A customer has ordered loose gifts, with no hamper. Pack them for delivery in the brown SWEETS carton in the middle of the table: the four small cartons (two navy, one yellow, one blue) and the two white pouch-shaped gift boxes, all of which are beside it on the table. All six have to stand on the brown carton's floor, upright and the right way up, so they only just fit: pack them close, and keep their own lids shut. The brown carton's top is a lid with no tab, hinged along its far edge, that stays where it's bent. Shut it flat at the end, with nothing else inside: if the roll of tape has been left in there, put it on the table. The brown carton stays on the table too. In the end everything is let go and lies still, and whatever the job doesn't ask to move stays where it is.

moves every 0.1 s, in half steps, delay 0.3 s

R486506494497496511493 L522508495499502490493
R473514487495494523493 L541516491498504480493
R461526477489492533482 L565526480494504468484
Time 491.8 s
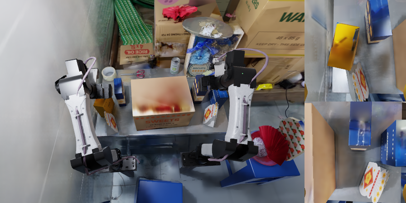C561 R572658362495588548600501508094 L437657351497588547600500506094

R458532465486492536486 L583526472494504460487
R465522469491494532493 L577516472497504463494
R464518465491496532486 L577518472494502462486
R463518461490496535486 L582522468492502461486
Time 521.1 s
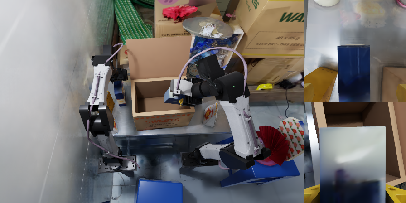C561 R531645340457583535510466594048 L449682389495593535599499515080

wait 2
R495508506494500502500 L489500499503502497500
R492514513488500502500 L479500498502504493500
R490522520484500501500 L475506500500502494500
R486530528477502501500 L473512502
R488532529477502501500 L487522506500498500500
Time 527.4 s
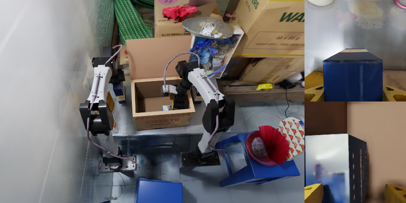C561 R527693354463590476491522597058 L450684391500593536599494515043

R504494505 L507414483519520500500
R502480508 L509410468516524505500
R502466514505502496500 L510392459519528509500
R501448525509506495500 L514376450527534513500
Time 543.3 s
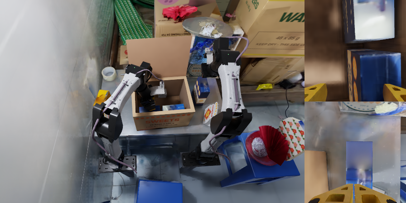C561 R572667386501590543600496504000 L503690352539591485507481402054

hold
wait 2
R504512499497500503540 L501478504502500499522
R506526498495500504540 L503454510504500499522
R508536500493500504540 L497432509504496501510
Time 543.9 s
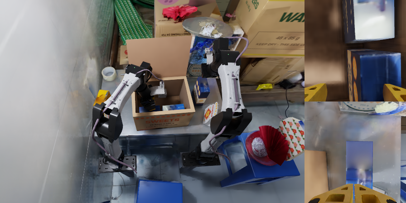C561 R572668386501590543600497504000 L503690352539591485507481402054

R515540500493500504540 L487430506503490501500
R515540502493500504540 L468438506502480506500
R513542502493498504521 L449444510504468507500
R507530502495496504506 L454464508502472508500
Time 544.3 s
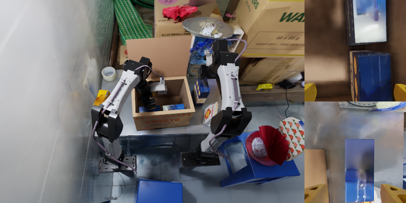C561 R573672386501592540600498504060 L503680353540591489507485401075

R506532500492496502500 L444464507504466507500
R507538502492498502500 L431458507508460506500
R507534502494498502500 L441462506508466506500
R500540500492498502500 L436466503506462506500
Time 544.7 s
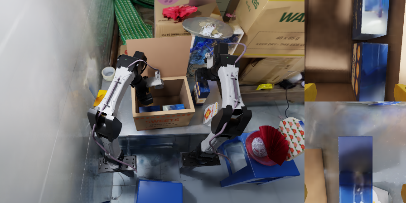C561 R575677386499592538600500503091 L497673355540592495520486403075

R496542499494500502500 L428472506504458507500
R496534499 L437480505502464506500
R495532497 L432482503502462508500
R496534499 L425486502502458508500
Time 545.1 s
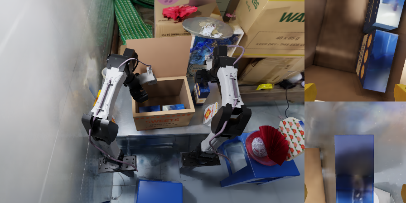C561 R575683386499593536600500503091 L488668357538592506538490408075

R497528497 L435490501500464506500
R498526494496500501495 L429494501500462506500
R497524499500500500495 L425498507500458506500
R497520499500500500490 L436500503500464506500
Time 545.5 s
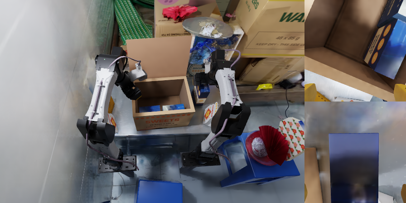C561 R575689386498594535600501503091 L478666359535593514553493415075

R497522499501500502490 L432500504500462506500
R499522504504500501490 L424500505500458506500
R498518501503500501490 L434502504500464506500
R497506497500500500490 L432504503498462507500
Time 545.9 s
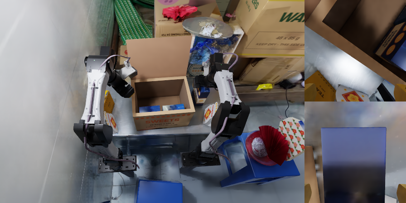C561 R575694386498594534600501503078 L468665361530593521569495428075

R497494499503500501495 L424506505500460506500
R500492500 L434506502500464506500
R497492499 L431510501497462505500
R497492499 L425512502499458504500
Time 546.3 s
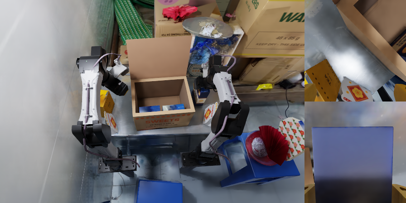C561 R575697387498594534600501503066 L458665364524593526580496440075

R497492499 L435512501499464504500
R499492498 L439518498497466503500
R500492500 L439520500499466503500
R500494500 L435526501499466503500
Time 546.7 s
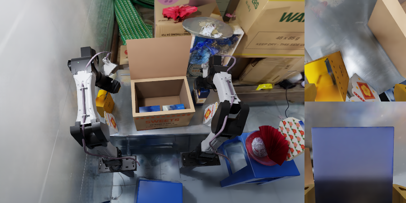C561 R575697387498594534600501503065 L445666366516594532591498458075

L442532497497468503500
L452536494496474501500
L458538492496476501500
L472526490498482501500
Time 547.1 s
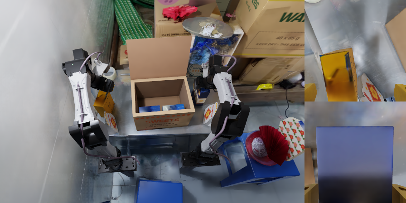C561 R575696386498594535600501503065 L438669368512593534596499470075

L479524488498486501500
L481522487499490503500
L483524486499490503500
L486522490499492503500
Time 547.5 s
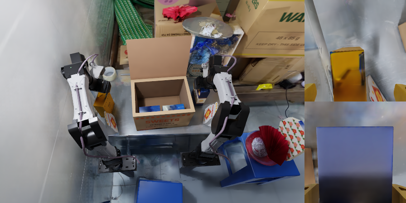C561 R575696386498594535600501503065 L432675369509593535598498480075

L490520488499494503500
L491518490501494502500
L493516490501494502500
L493516490501494502500
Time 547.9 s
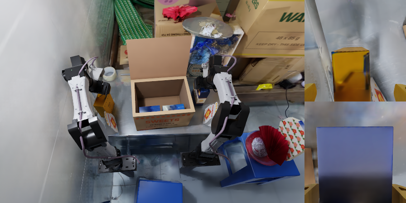C561 R575696386498594535600501503065 L431679370509593535598498481075

L495514489501494502500
L494508487499494503500
L494504487499494503500
L495500489
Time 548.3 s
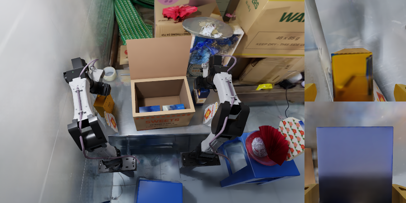C561 R575696386498594535600501503065 L430682370508593536598499481075

L495500489
L493500490
L495500489
L493500492
L494500494
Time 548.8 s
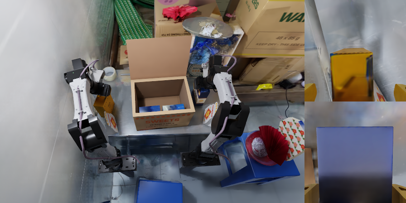C561 R575696386498594535600501503065 L430683370508593535598498482075

L495502497
hold
hold
hold
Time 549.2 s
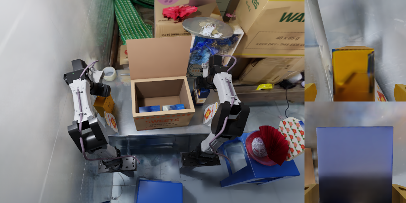C561 R575696386498594535600501503065 L430682369506593536599499484075

hold
R500500500500500500495
R500500500500500500495
R500500500500500500490
R500500500500500500490
R500500500500500500490
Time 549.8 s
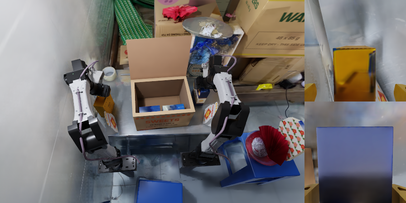C561 R575696386498594535600501503062 L430683369506593535599500484075

R500500500500500500490
R500500500500500500490
R500500500500500500495
R500500500500500500495
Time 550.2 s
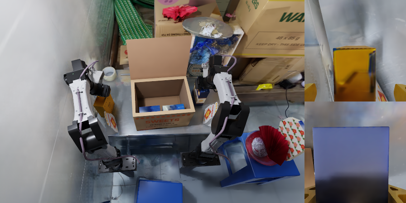C561 R575696386498594535600501503051 L430683369506593535599500484075

R500500500500500500495
R500500500500500500505
hold
hold
